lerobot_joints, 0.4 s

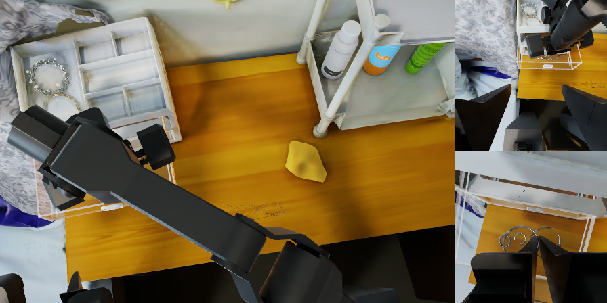R joints 50 132 122 -67 11 34, 350 129 103, 29 5 -96, 24 -97 2, 2. L joints -27 43 64 -75 -17 -22, 173 198 252, 64 0 -77, 1 -100 1, 69. Camera 146 -14 754, 29 -5 -96, -19 -98 0
{"right_j1.pos": 49.5, "right_j2.pos": 131.6, "right_j3.pos": 122.5, "right_j4.pos": -67.4, "right_j5.pos": 10.6, "right_j6.pos": 34.1, "right_grip.pos": 2, "left_j1.pos": -27.1, "left_j2.pos": 43.0, "left_j3.pos": 64.5, "left_j4.pos": -75.3, "left_j5.pos": -16.9, "left_j6.pos": -22.3, "left_grip.pos": 80}

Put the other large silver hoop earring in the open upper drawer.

{"right_j1.pos": 49.5, "right_j2.pos": 131.6, "right_j3.pos": 122.8, "right_j4.pos": -67.7, "right_j5.pos": 10.5, "right_j6.pos": 33.9, "right_grip.pos": 38, "left_j1.pos": -27.1, "left_j2.pos": 43.0, "left_j3.pos": 64.5, "left_j4.pos": -75.3, "left_j5.pos": -16.9, "left_j6.pos": -22.3, "left_grip.pos": 82}
